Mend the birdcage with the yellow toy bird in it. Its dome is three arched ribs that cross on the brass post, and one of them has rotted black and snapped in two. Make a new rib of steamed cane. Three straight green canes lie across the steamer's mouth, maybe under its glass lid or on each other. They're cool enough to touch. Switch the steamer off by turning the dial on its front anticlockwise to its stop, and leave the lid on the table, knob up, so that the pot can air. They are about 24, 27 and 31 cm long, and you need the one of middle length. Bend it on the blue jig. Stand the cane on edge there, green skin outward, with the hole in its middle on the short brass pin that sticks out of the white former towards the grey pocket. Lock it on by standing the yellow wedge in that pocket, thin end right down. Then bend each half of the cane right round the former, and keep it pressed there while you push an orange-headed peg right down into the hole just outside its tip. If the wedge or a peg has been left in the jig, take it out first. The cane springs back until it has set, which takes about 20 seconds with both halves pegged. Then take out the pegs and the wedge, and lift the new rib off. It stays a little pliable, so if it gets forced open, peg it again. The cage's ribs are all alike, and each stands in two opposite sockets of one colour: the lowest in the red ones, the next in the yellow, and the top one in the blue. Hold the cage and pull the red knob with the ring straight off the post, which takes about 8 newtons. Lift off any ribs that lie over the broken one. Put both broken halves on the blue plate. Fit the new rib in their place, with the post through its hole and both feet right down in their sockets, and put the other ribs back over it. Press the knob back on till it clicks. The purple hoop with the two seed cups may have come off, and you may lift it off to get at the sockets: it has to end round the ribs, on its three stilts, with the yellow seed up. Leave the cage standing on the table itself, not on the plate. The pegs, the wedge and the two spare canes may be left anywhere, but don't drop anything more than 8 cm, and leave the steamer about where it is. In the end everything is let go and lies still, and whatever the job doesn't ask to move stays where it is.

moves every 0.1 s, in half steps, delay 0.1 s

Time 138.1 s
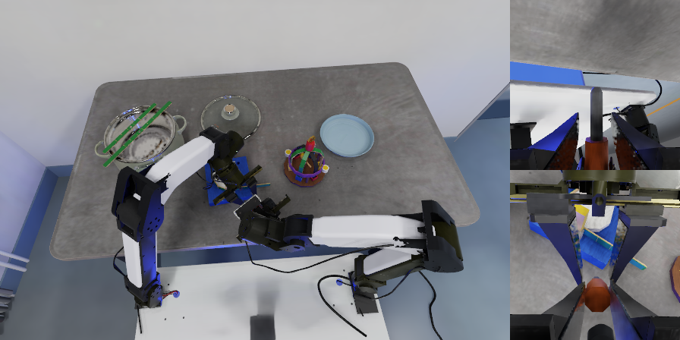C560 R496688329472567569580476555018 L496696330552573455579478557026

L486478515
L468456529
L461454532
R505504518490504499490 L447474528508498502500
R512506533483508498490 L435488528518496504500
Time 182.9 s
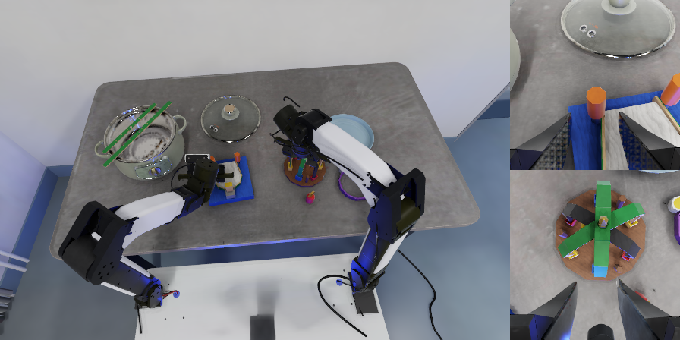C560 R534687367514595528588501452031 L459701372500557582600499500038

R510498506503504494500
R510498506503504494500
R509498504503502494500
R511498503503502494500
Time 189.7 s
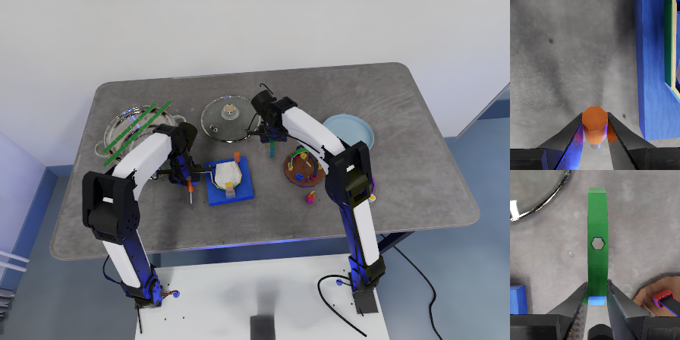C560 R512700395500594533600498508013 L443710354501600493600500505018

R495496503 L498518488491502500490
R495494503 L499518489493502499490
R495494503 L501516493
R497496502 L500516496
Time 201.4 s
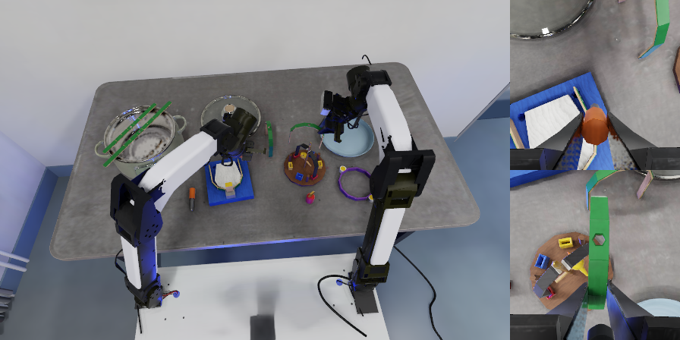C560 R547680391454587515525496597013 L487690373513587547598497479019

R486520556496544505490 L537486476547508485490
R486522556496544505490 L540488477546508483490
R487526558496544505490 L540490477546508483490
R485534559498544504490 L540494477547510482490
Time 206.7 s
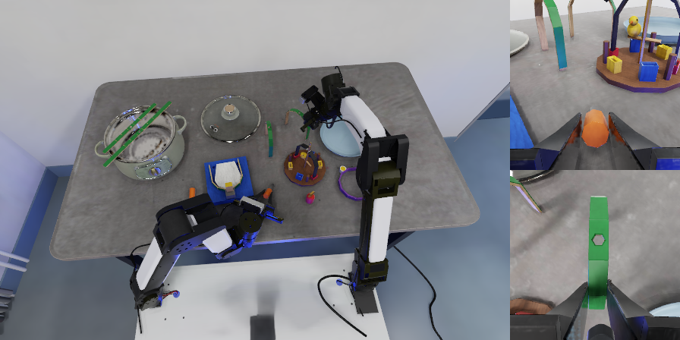C560 R542700413467587536573499568013 L507714353541522589591499459037

R501506502 L470484451498494501500
R504506500 L468480452497492499500
R505504501498500497524 L458478471493480499500
R505500501501500497524 L445476488488466500500
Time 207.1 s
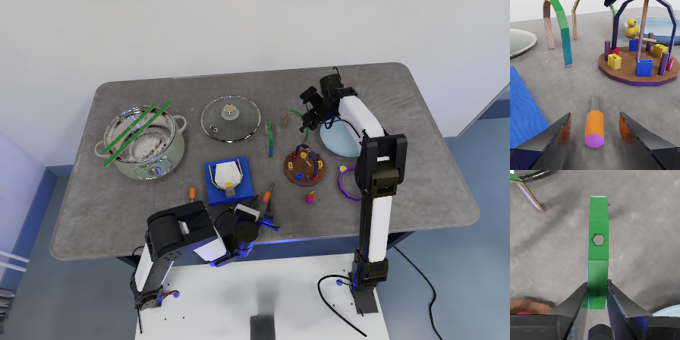C560 R541701413467588535573499569017 L502710345536524590593499463039

R515474489500502496512 L441476494488462502500
R526450476 L443484498488466502500
R527432475 L452490497489472504500
R515434466497506495500 L454488496488470502500
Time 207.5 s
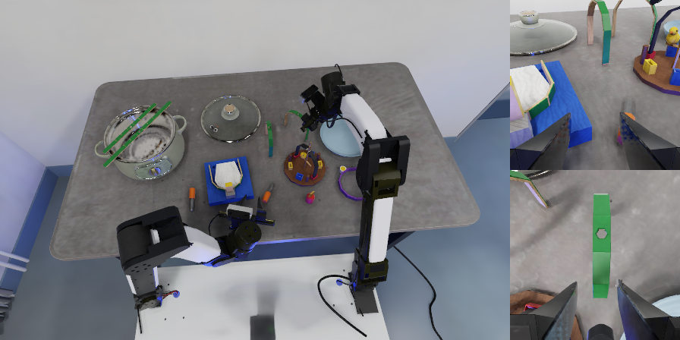C560 R543694410468588535573499568030 L492706344517531594599497483039

R500444452491508492500 L451484495488468502500
R492450449490508490500 L451484495490470503500
R487458441487510489500 L449486495490470503500
R489470433483514487500 L447484496490470503500
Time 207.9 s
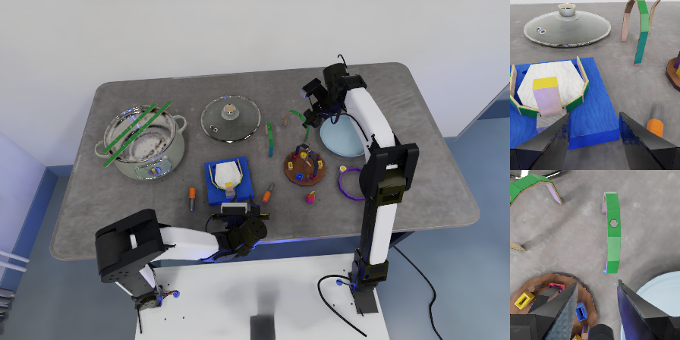C560 R542685402474591531576499565030 L485703344500537593600498501039

R492476433484516484500 L450482496492470502500
R493488439487516485500 L459490505494478501500
R495500447489514488500 L469496511497486502500
R497504454490512490500 L479498512498490501500
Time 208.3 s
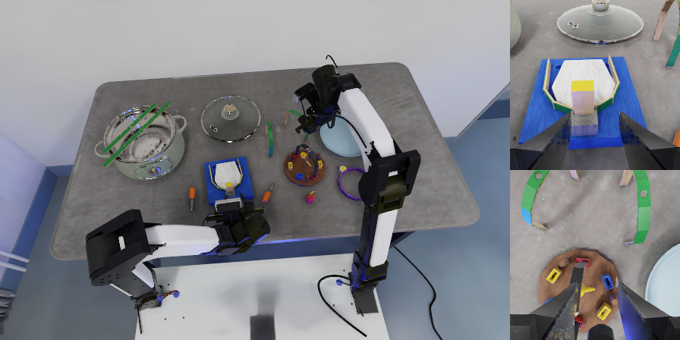C560 R539683390484596523581499559030 L478701344487541590599499515039

R497502463492510491500 L487498510498492501500
R500500472495508491500 L489498509
R504504482497506495500 L491500505
R506508490500504496500 L497500502
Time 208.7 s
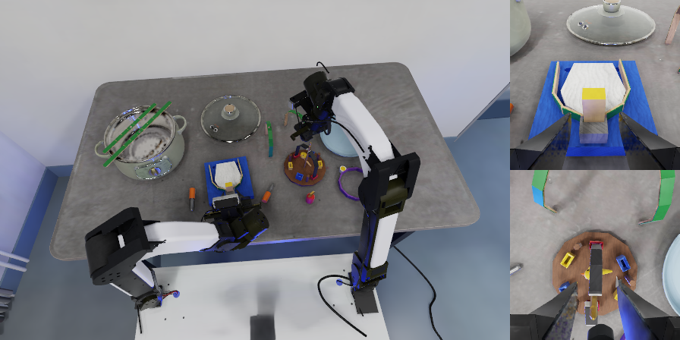C560 R538684384488598519583499556030 L476701346484542590598499518039

R504510495
R502508499502502496500
R500508500
R502508499501504497500
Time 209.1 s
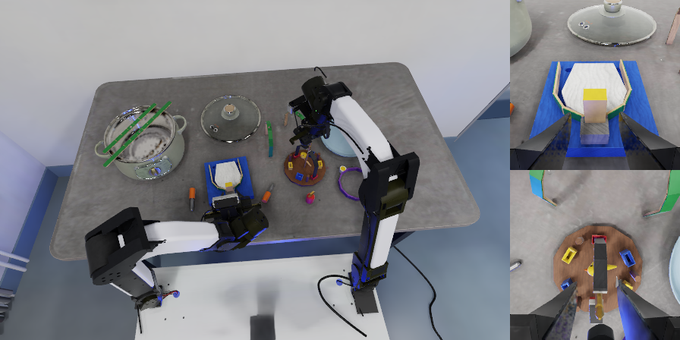C560 R538687383490598517584499555030 L477701346484542590598499518039

R503504501
R504498502
R504498502
R504498502
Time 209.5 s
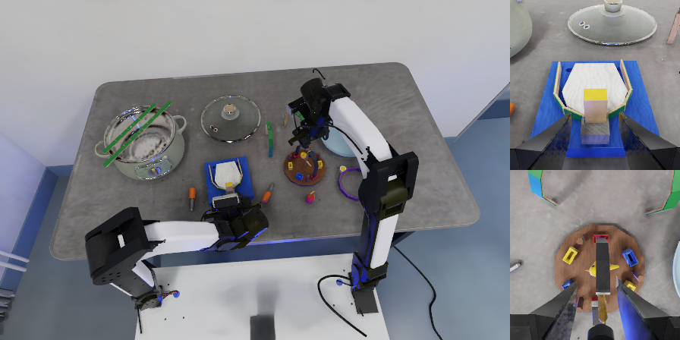C560 R537688383490598517584499554030 L476701346484542589598500518039

R504498502
R505498501
R505498501
R505498501
R505496504
R505496504
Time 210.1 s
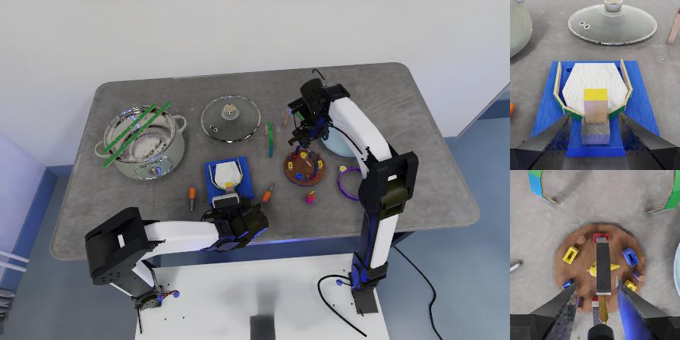C560 R537688383490598517584499554030 L476701346484542589598500518039

R504496502
R504496502
R504498502
R503498501
R504498502
R504496502
R504496502
R503498501
R504498500
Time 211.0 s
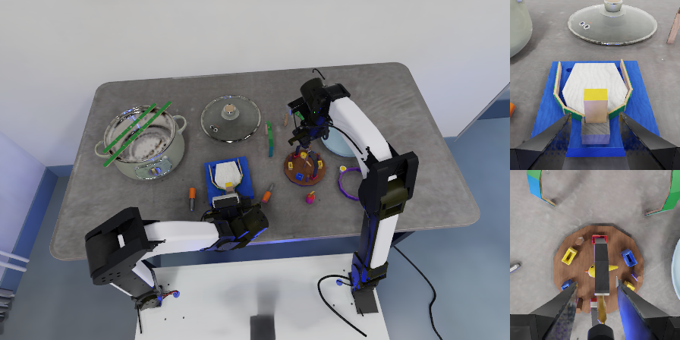C560 R538688383490598517584499554030 L476701346484542589598500518039

R504498500
R503498501
R503498501
R503496501
R503496501
R504496502
R503496501
R503498501
R504498500
R504498500
R503498501
R504498502
R503496501
R504516507 L496508516
R505534513502498499500 L492516534
R504546519 L493520545
R499548519502496499500 L497520548501504497500
R501528513 L501512530
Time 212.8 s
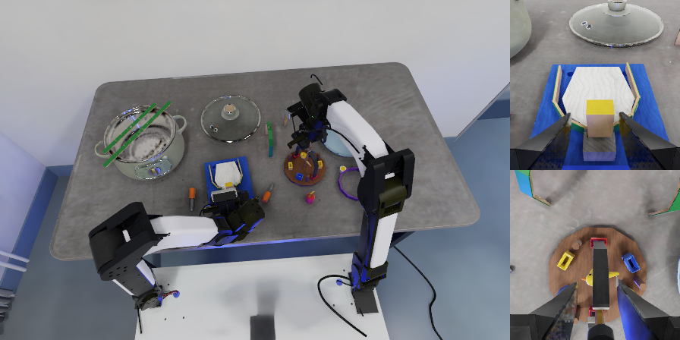C560 R537696385490598517584499554030 L474704353483542589598500519039

R500508509 L504504511
R502498503502498499470 L504500500500502500462
R501500502502498499470 L503502498500502500462
R503500501502498499484 L503502498500502500477
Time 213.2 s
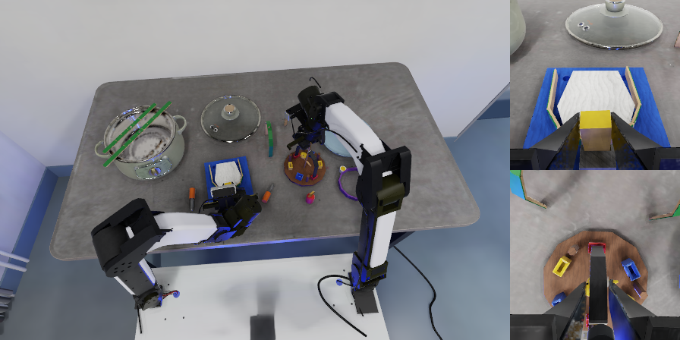C560 R537697385490598517584499555013 L474704355484542589598499518022

R504500502502500499488 L502502499500500500479
R504500502502500499488 L502502499500500500479
R501500502502500499488 L502502499500500500480
R498478504 L503482498
R497456506502498499490 L505460497
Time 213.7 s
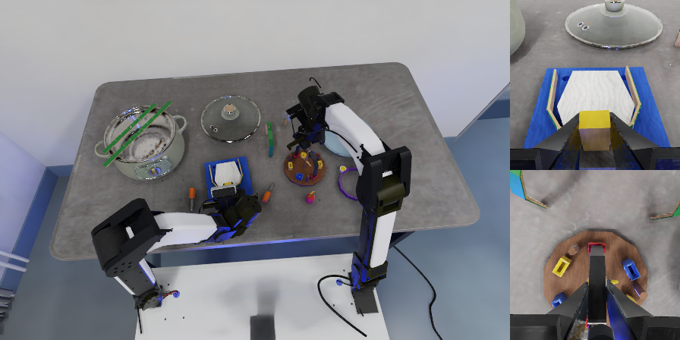C560 R537696386490598518584498555013 L474704355484542589598500517022

R506436515503498501490 L504452495499502498490
R514432517504498502490 L501458495497502499490
R517444513504496502490 L501468495
R527446510505496504490 L500480491487502498490
